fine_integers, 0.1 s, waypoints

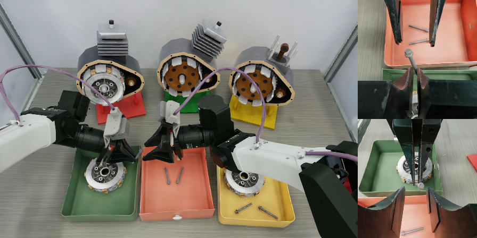R 331 81 145, -3 98 -18, 100 3 0, 31. L 328 126 109, 1 -89 -46, -100 -3 2, 5. Camera 4 0 709, 60 1 -80, 2 -100 0
33093,8117,14487,-13139,-13566,-10978,3087,32794,12619,10916,15797,-15221,9403,533

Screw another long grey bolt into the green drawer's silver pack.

33027,8139,14422,-13212,-13560,-10941,3108,33116,12768,11795,15641,-15292,9723,0
